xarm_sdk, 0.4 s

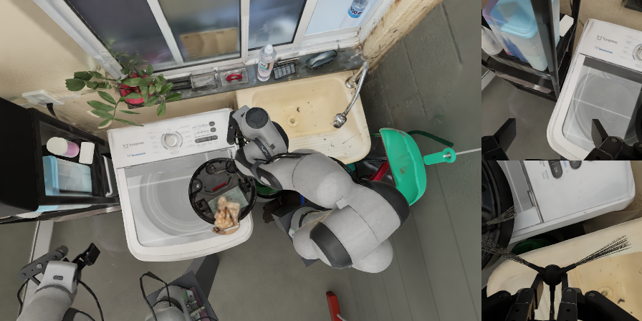R 436 -296 130, 5 -1 -100, 80 -60 5, 25. L 342 385 383, 43 -1 -90, -1 -100 0, 88. Camera 232 -130 1311, 12 -7 -99, -50 -87 0
right.set_servo_cartesian([436.4, -296.0, 129.7, 177.2, -1.3, 53.0])
right.set_gripper_position(241)
left.set_servo_cartesian([341.9, 385.4, 383.2, 179.7, -25.5, -0.5])
left.set_gripper_position(846)

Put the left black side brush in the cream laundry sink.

right.set_servo_cartesian([462.4, -421.2, 119.7, 179.5, -0.3, 67.4])
right.set_gripper_position(0)
